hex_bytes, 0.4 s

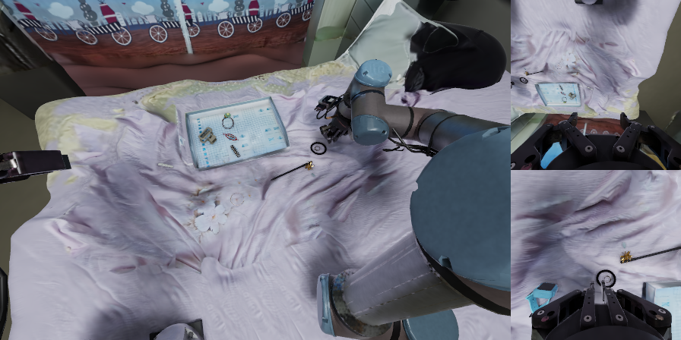R 279 689 436, -1 100 5, -98 0 -21, 16. L -342 314 145, -9 87 49, -98 2 -22, 88. Camera 785, 0 91 41, 100 0 0

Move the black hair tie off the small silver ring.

7DC7FE8D681C833800D1B800800800800800800000
